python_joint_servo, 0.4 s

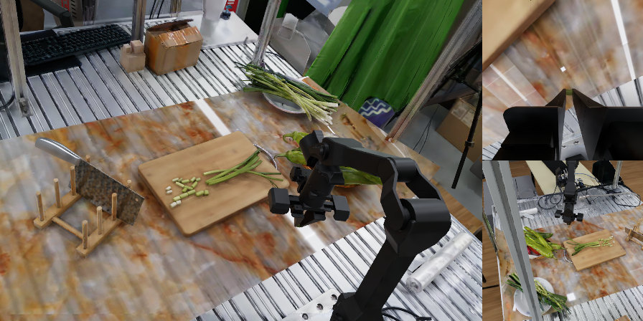R joints -23 101 64 -54 0 8, 270 -116 50, -2 1 -100, -52 -85 0, 8. Camera -28 479 804, 48 -53 -69, -55 -80 23
arm.servo_j([-0.408, 1.755, 1.109, -0.945, -0.003, 0.145])
arm.gripper.move(0.008)

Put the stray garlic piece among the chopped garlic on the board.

arm.servo_j([-0.204, 1.998, 1.546, -1.139, -0.002, 0.069])
arm.gripper.move(0.003)
